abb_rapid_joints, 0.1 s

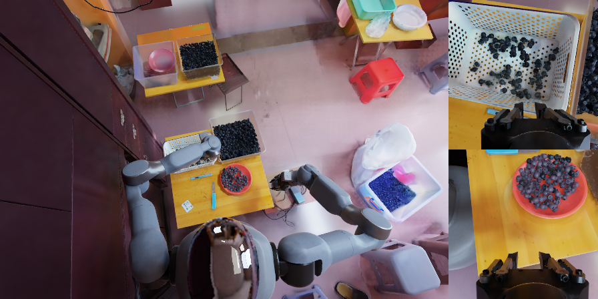R joints -33 26 -35 86 9 -3 -46, 340 -283 108, 2 42 -91, 100 -3 1, 33. L joints -5 -68 64 -75 -146 7 -76, 506 96 160, 11 16 -98, 37 -92 -11, 20. Camera 73 -7 1459, 35 -1 -94, -4 -100 -1
T_ROB_R: MoveAbsJ [-32.9,25.7,-35.1,86.5,9.5,-3.3,-46.3], vmax, fine, tool0;
T_ROB_R: g_MoveTo 33.3;
T_ROB_L: MoveAbsJ [-4.7,-68.4,63.8,-75.0,-146.1,6.8,-76.0], vmax, fine, tool0;
T_ROB_L: g_MoveTo 20.1;

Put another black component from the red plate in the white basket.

T_ROB_R: g_MoveTo 34.2;
T_ROB_L: MoveAbsJ [-4.1,-68.1,64.2,-79.3,-145.4,2.8,-77.5], vmax, fine, tool0;
T_ROB_L: g_MoveTo 19.0;
